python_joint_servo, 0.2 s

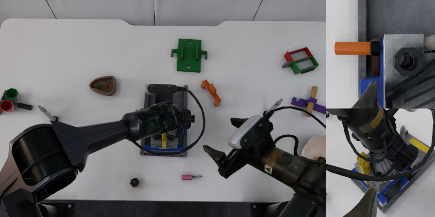R joints 46 41 -23 -9 22 10, 180 -143 250, 57 57 -59, 68 -73 -6, 93. L joints -57 114 -73 24 42 -72, 278 -9 106, 34 -3 -94, -3 -100 2, 93. Camera -1 1 858, 38 0 -92, -1 -100 0
right.servo_j([0.799, 0.720, -0.398, -0.165, 0.376, 0.176])
right.gripper.move(0.093)
left.servo_j([-0.998, 1.993, -1.276, 0.427, 0.741, -1.256])
left.gripper.move(0.093)

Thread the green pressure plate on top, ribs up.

left.servo_j([-0.999, 1.989, -1.278, 0.427, 0.746, -1.256])
